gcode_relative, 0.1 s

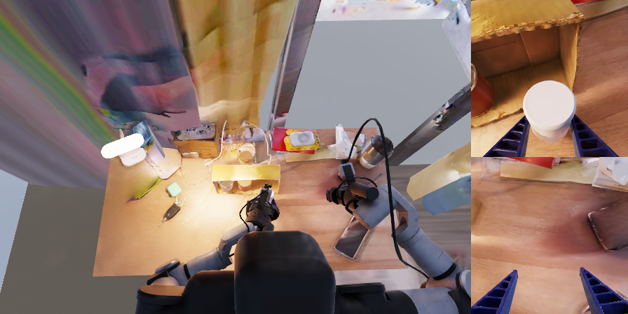R 375 -319 178, 49 9 -87, 18 -98 0, 66. L 376 -75 76, 71 -30 -64, -34 -94 6, 42. Camera 67 40 1239, 39 1 -92, -2 -100 -2

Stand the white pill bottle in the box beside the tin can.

T1 G91 G1 X0.0 Y0.0 Z0.0 A0.0 B0.0 C0.0 S65.2
T2 G91 G1 X7.0 Y-1.9 Z-0.3 A-0.1 B0.0 C0.0 S0.0
